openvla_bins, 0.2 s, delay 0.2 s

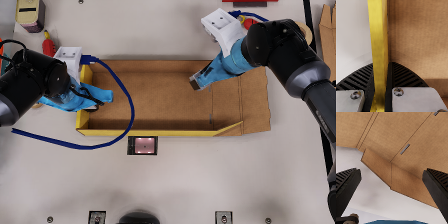R 115 -100 676, -18 2 98, -83 54 -16, 95. L -195 -11 690, 2 20 98, 100 0 -2, 10. Camera 834, -1 -27 -96

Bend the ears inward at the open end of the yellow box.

128 136 125 128 127 129 255 128 128 128 128 128 128 0
